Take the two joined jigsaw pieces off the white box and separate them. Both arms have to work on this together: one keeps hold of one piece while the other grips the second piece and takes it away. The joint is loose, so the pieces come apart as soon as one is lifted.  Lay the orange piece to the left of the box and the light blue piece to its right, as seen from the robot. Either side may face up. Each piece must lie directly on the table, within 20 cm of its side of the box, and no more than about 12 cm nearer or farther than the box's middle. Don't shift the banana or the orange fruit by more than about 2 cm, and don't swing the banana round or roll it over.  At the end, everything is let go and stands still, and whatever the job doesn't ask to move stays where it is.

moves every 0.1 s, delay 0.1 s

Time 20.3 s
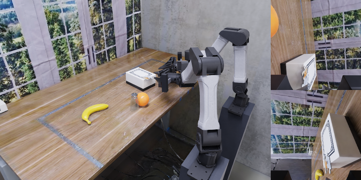C530 R533628529403514522517598513033 L527629518414516548492402520029

R506522494494500495500 L501517501
R506522494494500495500 L501517500497499499500
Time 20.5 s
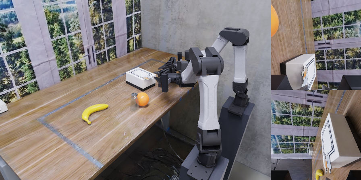C530 R534629529404515522518598512033 L526629518414516548492402519029

R505519495495500496500 L501518500497499499500
R502510497497500498500 L501515500
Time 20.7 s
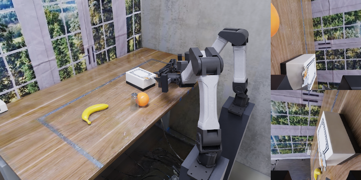C530 R535633528404518521521597508033 L526631518413517547492402520029

R501503499 L502509499
L501504500
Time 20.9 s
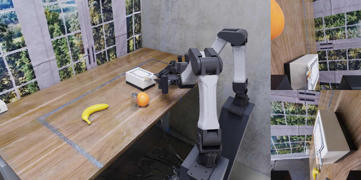C530 R535634527404519521521597507033 L527633518413518547491403521029

hold
hold
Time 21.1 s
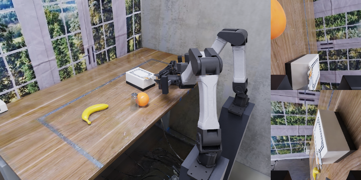C530 R535634527404519521521597507033 L527633518413518547491403521029

hold
R493505500499499503500 L496506504501500501500
R486510500496499507500 L491511508502500502500
R480515501493499507500 L485514510501500503500
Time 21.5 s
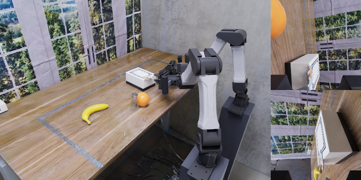C530 R533635527403514521516598508033 L527634520413516547491402517029

R477512502492499507500 L483513510499501504500
R479499505494500508500 L482507507499501503500
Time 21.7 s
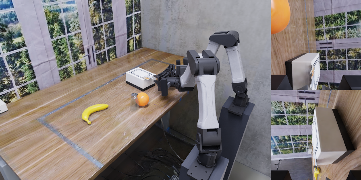C530 R531640526403514519515599503033 L525637522413514547493402516029

R479492507496500507500 L482503506499501503500
R481491507498500506500 L485501507
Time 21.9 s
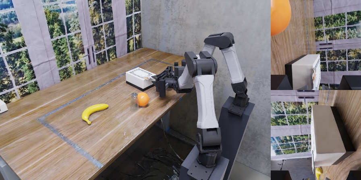C530 R528640527402512519512599500033 L523637523412513547494401516029

R482491507499500505500 L486502507
R484492506499500504500 L487502505
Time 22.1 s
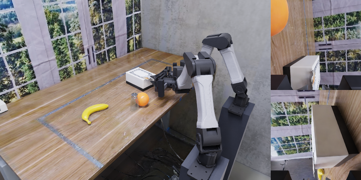C530 R526640527402510518510599499033 L521638524412513547494401516029

R484493506499501504500 L487502505
R487493506500501504500 L489501503
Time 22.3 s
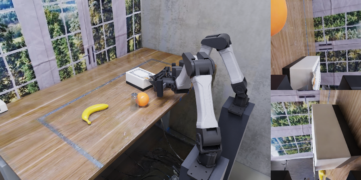C530 R525640527402509518509600498033 L520638524412513547494401516029

R488493506501501503500 L489501503
R487493508501502502500 L489501503
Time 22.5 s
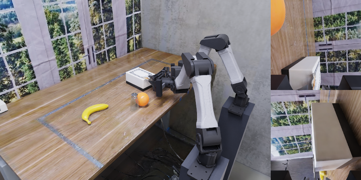C530 R524640527402509517509600497033 L519638525412513547494401516029

R487492508501502502500 L488501504
R489494507 L490501502
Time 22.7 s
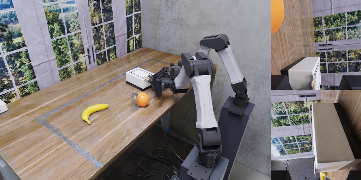C530 R522639527402508517507600498033 L518638525413512547494401516029

R492496507 L492501501
R493497507 L494501500
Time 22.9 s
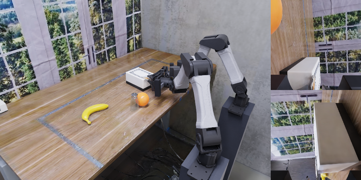C530 R522639527402508517507600498033 L518638526413512547494401516029

R493496507 L494501500
R493496506 L494500500
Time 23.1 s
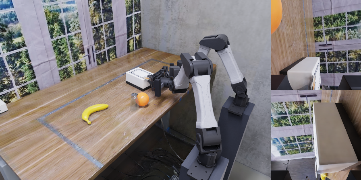C530 R522639528402508518507600498033 L518638526413512547494401516029

R495497505 L494500500
R497499503 L495500500
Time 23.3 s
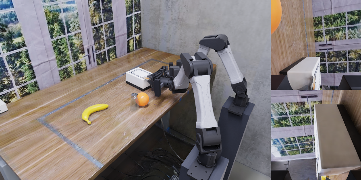C530 R521638529402507519507600498033 L517638526413513547495402517029

L497500500
hold
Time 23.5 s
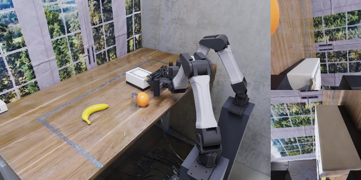C530 R520638529402507519507600498033 L516638526413512547495402517029

hold
hold
